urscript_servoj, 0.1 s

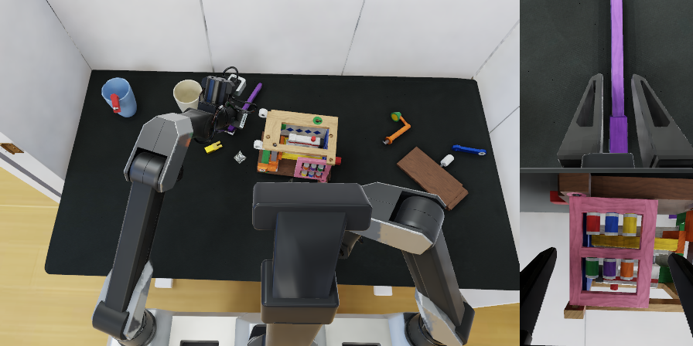R joints 59 122 -39 -43 -61 -143, 311 -75 86, 86 -11 -50, 13 99 0, 94. L joints -20 140 -99 -4 -3 8, 556 114 42, 60 -32 -73, -46 -89 1, 26. Camera -30 40 968, 39 1 -92, 1 -100 -1
servoj([1.0369, 2.1312, -0.6823, -0.7492, -1.0622, -2.5037]) # right
rq_move(1) # right
servoj([-0.3452, 2.4370, -1.7285, -0.0614, -0.0549, 0.1323]) # left
rq_move(185) # left

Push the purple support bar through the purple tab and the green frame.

rq_move(0) # right
servoj([-0.3442, 2.4861, -1.7887, -0.0388, -0.0606, 0.1344]) # left
rq_move(186) # left
